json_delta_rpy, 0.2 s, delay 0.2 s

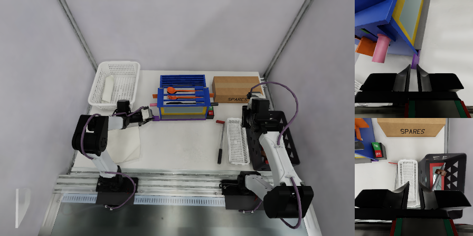R 282 -324 177, 69 -12 -71, -5 -99 12, 25. L 367 164 50, 36 -85 -39, -92 -25 -32, 15. Camera -171 2 960, 51 2 -86, 3 -100 0

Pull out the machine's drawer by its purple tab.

{"right": {"grip": 0.29}, "left": {"position": {"x": -23.8, "y": -1.6, "z": 0.3}, "rotation": {"roll": 0.9, "pitch": 2.3, "yaw": -1.0}, "grip": 0.00}}
